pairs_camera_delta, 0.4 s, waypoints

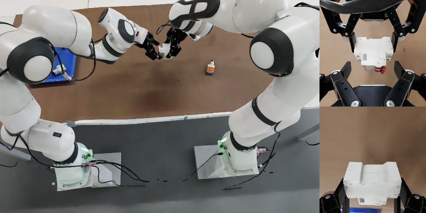R 35 -286 1090, -45 45 77, 14 89 -43, 79. L 0 -283 1089, 66 24 72, 14 89 -43, 88. Camera 967, -2 -43 -90

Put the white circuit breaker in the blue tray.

R: position x=+1 y=-1 z=+0 rotation rx=+0.0 ry=+0.1 rz=+0.0 grip=-40 | L: position x=+0 y=+0 z=+0 rotation rx=+0.0 ry=-0.1 rz=+0.1 grip=-40
